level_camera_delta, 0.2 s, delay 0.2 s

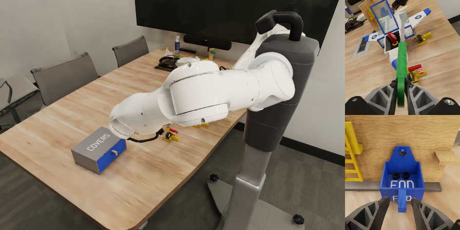R 229 661 1313, -36 48 80, 92 2 40, 31. L -62 537 753, 32 55 77, 73 37 -57, 7. Camera 744, 0 56 83, 100 0 0

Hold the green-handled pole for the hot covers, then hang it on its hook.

R457454487495507518501 L489468511506503524493
